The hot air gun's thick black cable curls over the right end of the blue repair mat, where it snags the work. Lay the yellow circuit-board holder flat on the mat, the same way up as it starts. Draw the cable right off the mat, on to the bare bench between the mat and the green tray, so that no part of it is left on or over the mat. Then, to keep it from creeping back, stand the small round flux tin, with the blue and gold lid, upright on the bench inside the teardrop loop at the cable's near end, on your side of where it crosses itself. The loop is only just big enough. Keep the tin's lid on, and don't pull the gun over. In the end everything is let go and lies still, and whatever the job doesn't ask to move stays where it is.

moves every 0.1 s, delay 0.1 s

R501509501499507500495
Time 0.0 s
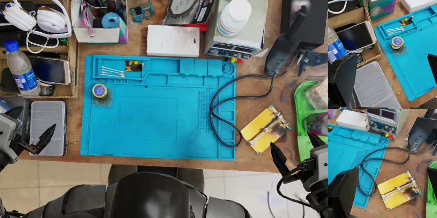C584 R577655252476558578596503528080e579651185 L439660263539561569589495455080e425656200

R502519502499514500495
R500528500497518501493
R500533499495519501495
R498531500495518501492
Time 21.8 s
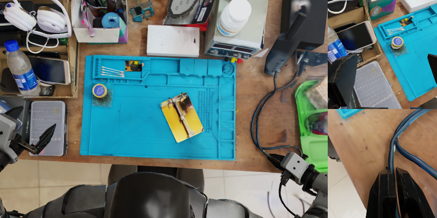C584 R587712237442571539557501582006e582658195 L439661263539561569589495455080e425656200

hold
R500500501500499500514
R500500500500499500514
R500500499500499500510
R499501498
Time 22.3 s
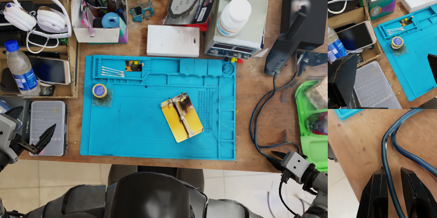C584 R587711238442571540557500582018e582658195 L439661263539561569589495455080e425656200

R499501499
R499501499
R499501498
R497488502499501500508
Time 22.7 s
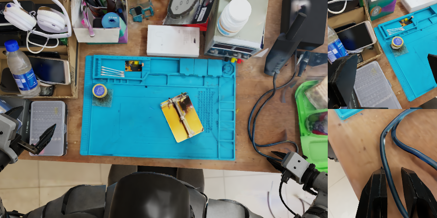C584 R587711238442571540556500583018e582657195 L439661263539561569589495455080e425656200

R495475505499502500508
R486476521501506501509
R478484536504509502506
R473491540504511502500
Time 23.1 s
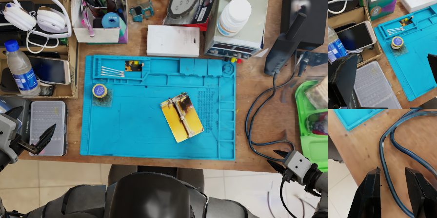C584 R585705240444573540559502580028e583649193 L439661263539561569589495455080e425656200

R481494528503508501500
R482495528503508501506
R481494532502510501506
R475494535501511501500
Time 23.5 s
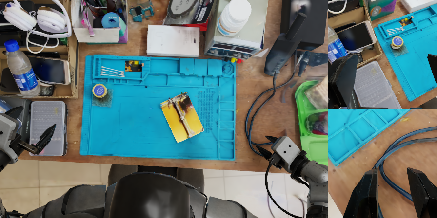C584 R577704250448571547567500574034e584644194 L439661263539561569589495455080e425656200

R482496525501508501500
R480497523501508501505
R477496526502510501505
R469496527500511501500
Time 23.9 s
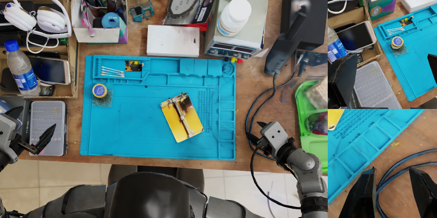C584 R570702260453570553575499566038e585641198 L439661263539561569589495455080e425656200

R477498518500508501500
R475499515499507501505
R471499516500507501505
R464498518500506502500e504515514
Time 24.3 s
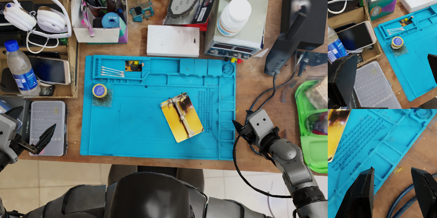C584 R561700268458569559581499559043e585641202 L439661263539561569589495455080e425656200

R474502508498505502500e502515508
R473505503497502501500
R468504505497499500500
R459500509499497501500
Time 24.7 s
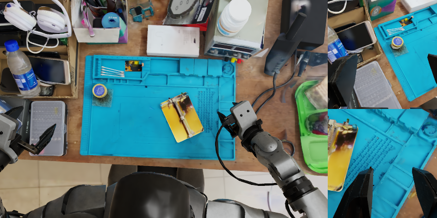C584 R550699273460568562584499555044e586646207 L439661263539561569589495455080e425656200

R471504501497498500500
R471505498497498499506
R466502501499498499506
R457499504500496500500
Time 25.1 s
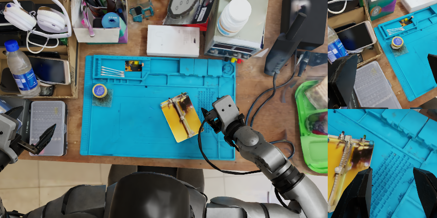C584 R539699276458568561583500556048e586654213 L439661263539561569589495455080e425656200

R471501500499497499500
R472502498498497499500
R466500500
R456497502501496500500
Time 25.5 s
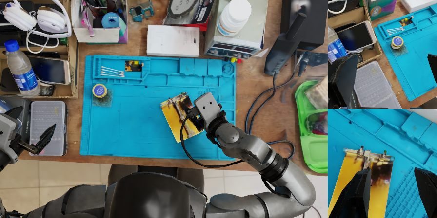C584 R527698277457568559581501558049e582662222 L439661263539561569589495455080e425656200

R471500500500497499500
R473501501500497498505
R468499503501498499505e475519526
R457496503501496500500e466522530
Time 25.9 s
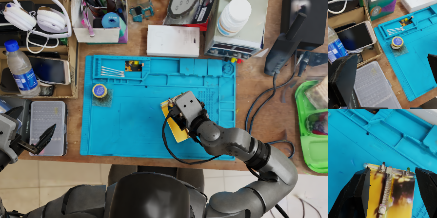C584 R515698277455568558580501560052e576669231 L439661263539561569589495455080e425656200

R473498502
R473497503502498498500
R467497504502498498500
R456495504502496500500
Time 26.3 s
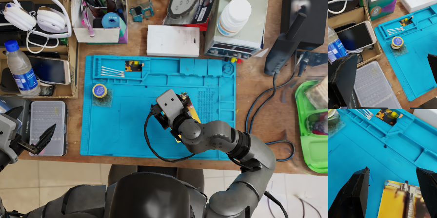C584 R504698278454568557579501562054e566674239 L439661263539561569589495455080e425656200

R472497504502498499500
R471497504502498500500
R465494505503497500500
R456492506503496501500
